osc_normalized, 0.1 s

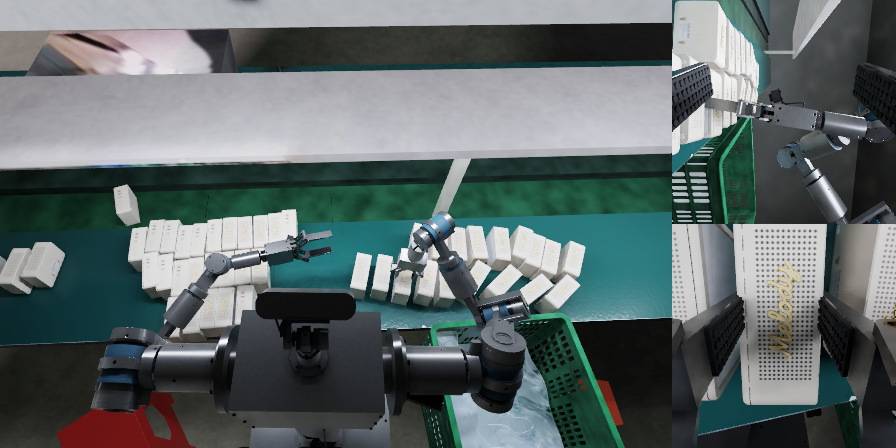R 407 -290 95, 16 -4 -99, -19 -98 0, 46. L 455 -37 246, 26 -97 0, 0 0 100, 92. Camera -185 -38 1352, 54 -1 -84, 1 -100 2

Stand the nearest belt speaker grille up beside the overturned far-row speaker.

[-0.002, 0.001, -0.005, 0.000, 0.000, 0.000, 1.00, 0.000, 0.000, 0.000, 0.000, 0.000, 0.000, -1.00]
